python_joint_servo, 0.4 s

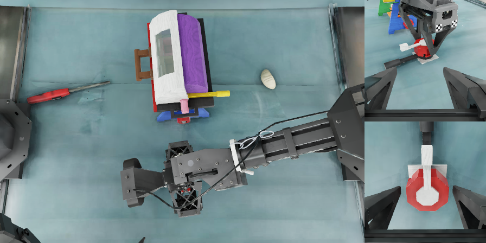R joints 11 31 -5 2 64 0, -97 -2 40, -1 0 -100, 99 16 -1, 64. L joints -52 60 -32 67 113 -126, -242 54 85, 93 -34 -12, -34 -94 1, 58. Camera -155 2 783, 26 0 -97, 1 -100 0
right.servo_j([0.198, 0.550, -0.096, 0.030, 1.122, 0.000])
right.gripper.move(0.064)
left.servo_j([-0.910, 1.042, -0.563, 1.172, 1.973, -2.194])
left.gripper.move(0.058)

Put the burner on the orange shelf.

right.servo_j([0.199, 0.528, -0.102, 0.026, 1.148, 0.002])
right.gripper.move(0.065)
left.servo_j([-0.915, 0.978, -0.444, 1.156, 1.907, -2.225])
left.gripper.move(0.033)
